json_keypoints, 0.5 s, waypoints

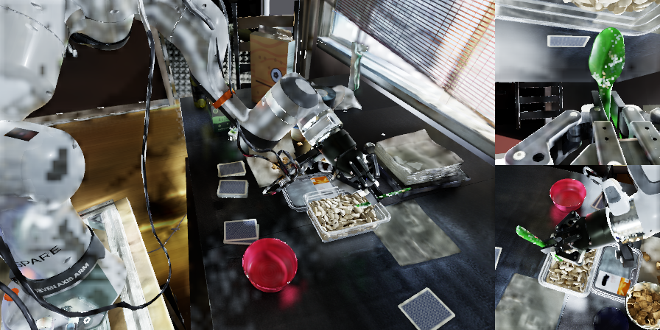R 596 -200 143, 5 -88 -48, 100 3 4, 14. Camera 164 -395 579, 38 66 -65, 85 -53 -3
{"arm": {"points": [589.7, -94.7, 200.7, 578.7, -200.2, 142.2, 612.3, -199.1, 143.6]}}

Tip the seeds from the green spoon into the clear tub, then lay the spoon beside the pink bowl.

{"arm": {"points": [559.2, -99.8, 228.9, 559.5, -184.6, 143.4, 579.5, -183.9, 145.1]}}
